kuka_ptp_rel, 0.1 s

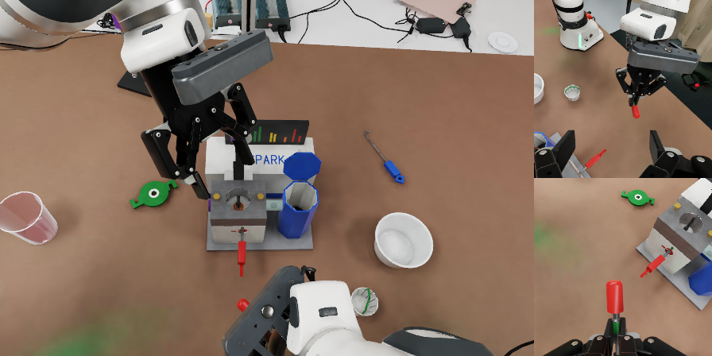R joints 30 -22 54 -149 -2 154 35, 104 -32 224, 36 27 -89, 76 -64 11, 10. L joints -20 1 -28 -105 -40 97 90, 251 30 418, -54 -40 -74, -73 66 17, 79. Camera 12 5 848, 49 -5 -87, 1 -100 7

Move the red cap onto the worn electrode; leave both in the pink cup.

R: PTP_REL {A1 -1.41, A2 -2.45, A3 -0.33, A4 -0.61, A5 -0.17, A6 2.38, A7 1.72}
R: GRIP(0.0)
L: GRIP(80.1)
